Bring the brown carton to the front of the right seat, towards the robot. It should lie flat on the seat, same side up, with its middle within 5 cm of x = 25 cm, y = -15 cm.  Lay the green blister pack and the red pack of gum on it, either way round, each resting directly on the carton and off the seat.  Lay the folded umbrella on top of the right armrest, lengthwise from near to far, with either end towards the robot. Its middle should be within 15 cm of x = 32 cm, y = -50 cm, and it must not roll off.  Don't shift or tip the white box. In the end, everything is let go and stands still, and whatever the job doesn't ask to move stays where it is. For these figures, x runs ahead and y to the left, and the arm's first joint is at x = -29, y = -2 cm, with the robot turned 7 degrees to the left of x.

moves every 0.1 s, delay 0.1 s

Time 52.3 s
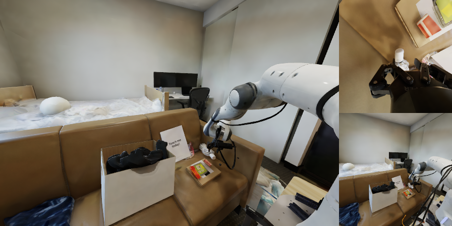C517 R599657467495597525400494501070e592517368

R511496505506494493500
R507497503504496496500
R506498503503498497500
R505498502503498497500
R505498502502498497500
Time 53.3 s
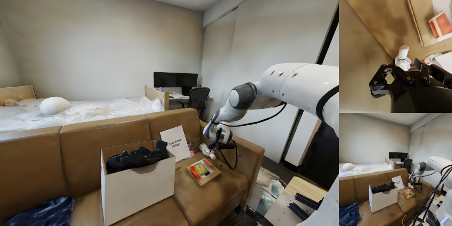C517 R602656468498595530400500495070e591517368

hold
hold
hold
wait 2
R499507502500501501495
R499514504500502501495
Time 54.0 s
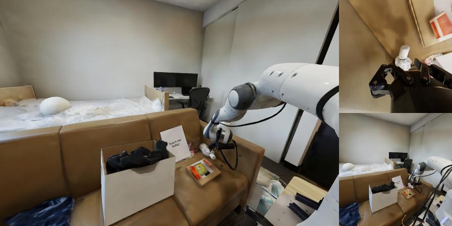C517 R602656468499595530400501494069e591518368

R498526507
R497537512499503501500
R496545516499503501500
R495548519499503501500
R494544519
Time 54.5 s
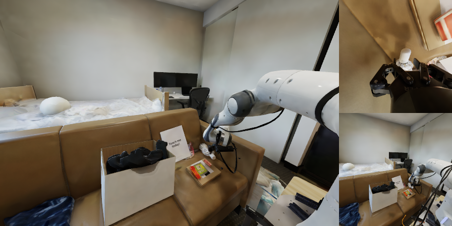C517 R602665469500596528400501497065e591528367

R495539519
R495527516
R496517513
R496509510
R497505507
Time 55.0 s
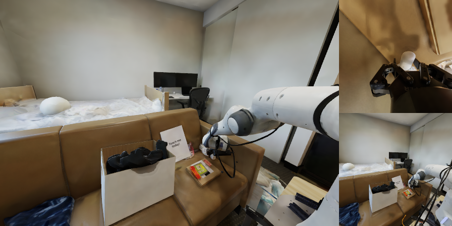C517 R601674472500596529400501497065e591543363

R498503505
R499501506
R499498508501501501460
R499495508501501500460
R500495506501501500460
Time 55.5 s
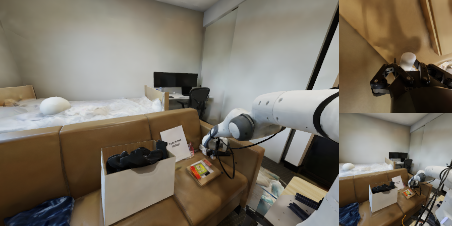C517 R601676473500596528400500498052e592546362

R500497503501500500460
R500499500500500500460
R500500498500500500466
R500500498500500500469
R500500498500500500470
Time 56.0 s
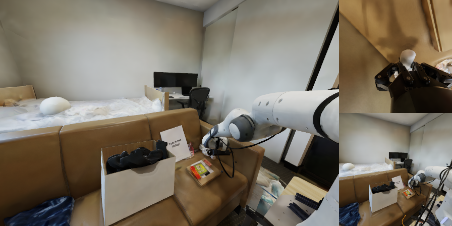C517 R601675474500596529400500498031e592547362

R500500498500500500470
hold
hold
hold
hold
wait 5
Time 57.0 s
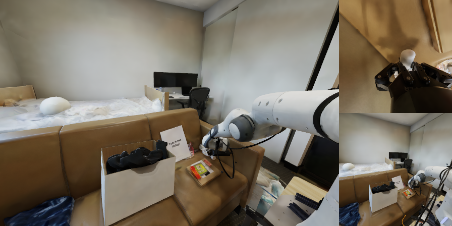C517 R601676473500596529400500499031e592547362

hold
hold
hold
hold
R498499501
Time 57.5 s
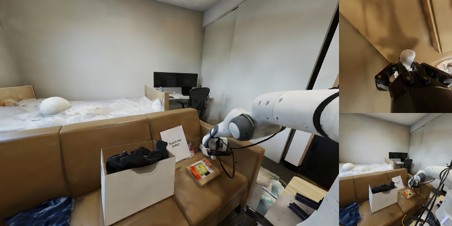C517 R601675473500596528400500499031e592546362

R498499501
R498499501
R498499502
R498491498
R498483495
R499470490
R500458487
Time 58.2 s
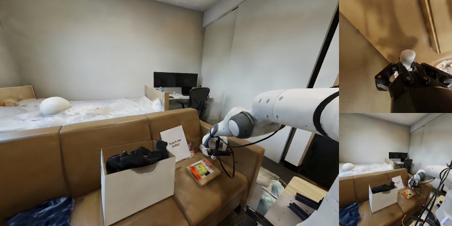C517 R601674472500596529400500498031e591540364

R503443485501499500490
R506432483501498500490
R511418480502496501490
R515407478503494501490
R519400477504493501490
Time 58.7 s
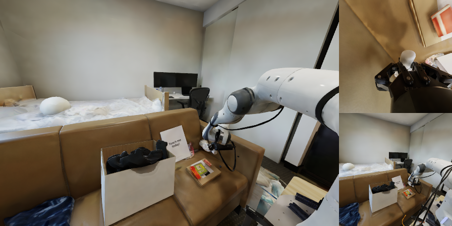C517 R601653469498595532400501493031e592515367

R520396476504493501490
R521395475504493502490
R521396476504493501490e535403465
R528399480505492501490
R535401484506491501490
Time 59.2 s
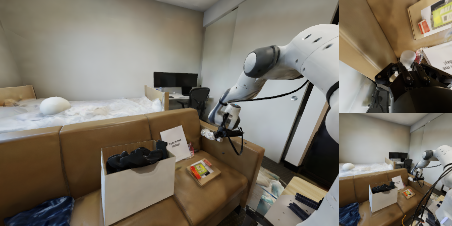C517 R604622464493593536402499483031e600485362

R553417496505491500490
R568433506504491500490
R581457519502491500490
R587476530501492500490
R584493537501493501490
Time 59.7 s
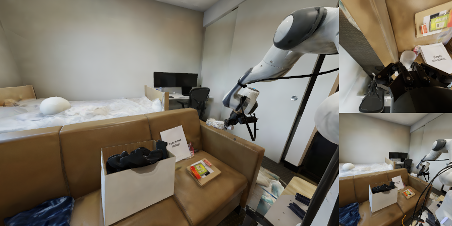C517 R624595462487592538405500467031e615468351

R578504543502494501490
R559520541502496501490
R544533536
R529539530
R521539525502502501490
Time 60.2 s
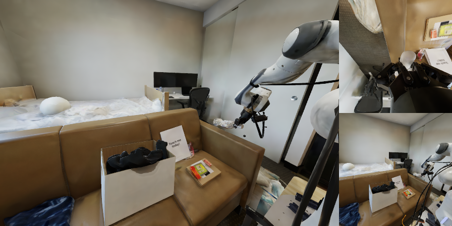C517 R641600468484592536408499460031e625475352

R519534522503503500490
R521527521503503500490
R522524520504503499490
R522525519503504499490
R522526518503504499490
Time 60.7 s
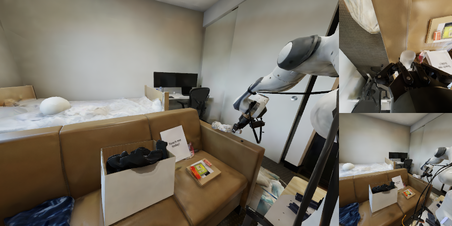C517 R640610469482592535409498459031e626483356

R522527517503504499490
R522521517503504499490
R521514517503504499490
R521510516503504499490
R520509516503504499490
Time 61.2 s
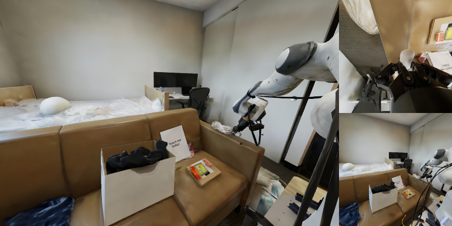C517 R641614470482592535409498459030e627487357

R520509515503504499490
R520509515503504499490
R520508514503504499490
R518505513503504499490
R515500511502503499490
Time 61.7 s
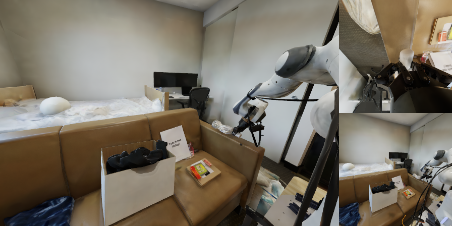C517 R643617471483591537408498460030e628490358

R511497509502502499490
R508497507
R506497504
R503497502
R501497500
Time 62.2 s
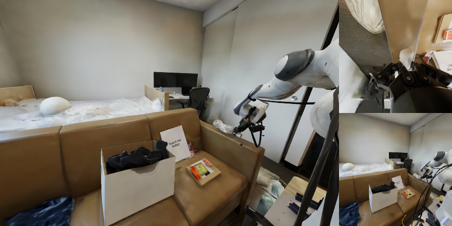C517 R646617474484591539408500462030e629492358

R500497499
R499497498
R499497498
R498497498
R498498497
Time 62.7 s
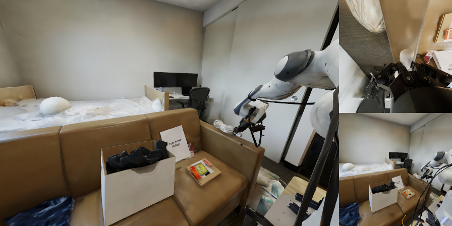C517 R646617474484591539407500462030e629493358

R498498497
R498498497
R498498497
R498498497499500500540
R498498497499500500540
R498498497499500500540
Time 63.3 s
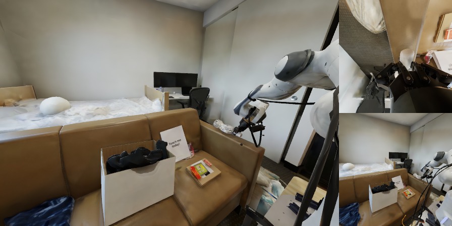C517 R646617474484591539407500462034e629493358

R498498497499500500537
R498500496499500500527
R498500496499500500518
R500493494499500500509
R502485492
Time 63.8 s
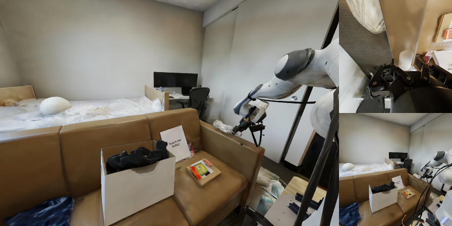C517 R646616473484591539407500462076e629490357

R504472487
R505461482
R502453475497501500500
R497448469495503500500
R488443462491505499500
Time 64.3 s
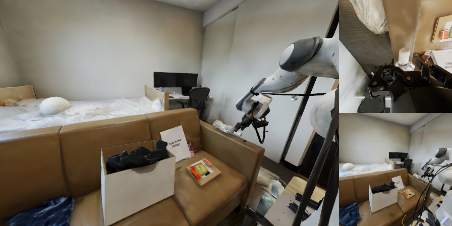C517 R648606470486591538407501463076e627482354

R479439457488506497500
R478448462488506497500
R479458468490505497500
R486476478494502498500
R493491486496501499500
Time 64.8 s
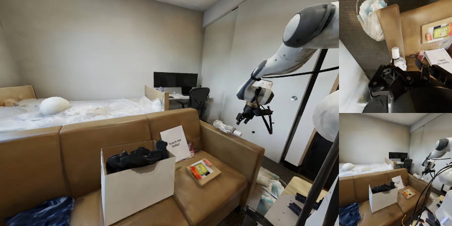C517 R643586459491596528404500470076e618463347

R498501493
R499504498
R499503502
R497502504
R497501505
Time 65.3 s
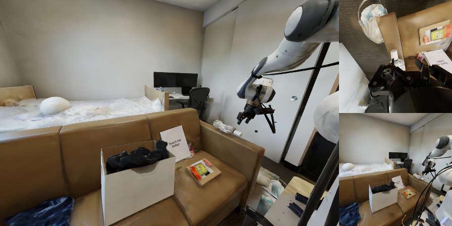C517 R642585455492596526404500472076e616460344

R498501505
R499500505
R500500505
R500501505
R500502504
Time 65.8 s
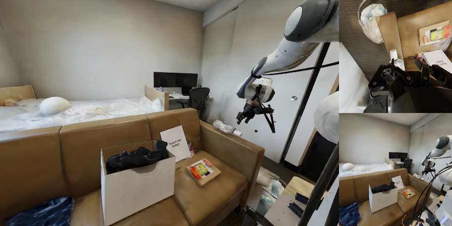C517 R641584455492596525404500471076e615460345

R500503503
R500503502
R500502502
hold
hold
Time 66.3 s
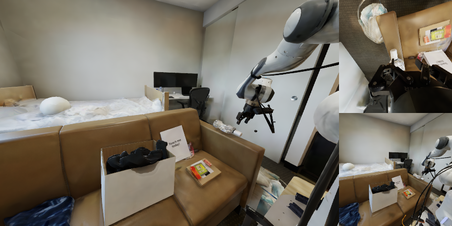C517 R641585456492596525404500471076e616461345

hold
hold
hold
hold
hold
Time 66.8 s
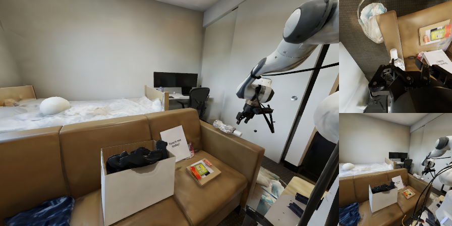C517 R641585456492596525404500471076e616461345

hold
hold
hold
hold
hold
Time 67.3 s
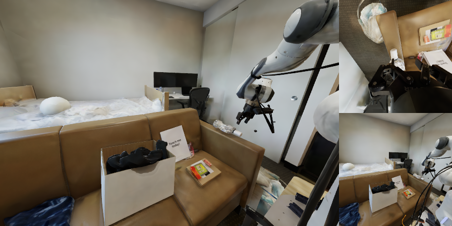C517 R642585456492596525404500471076e616461345

hold
hold
hold
hold
hold
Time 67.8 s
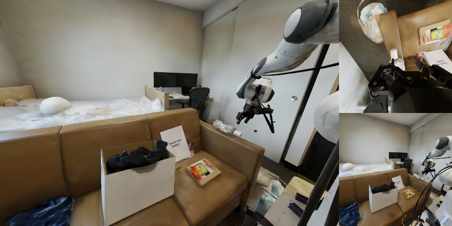C517 R642585456492596525404500471076e616461345

done
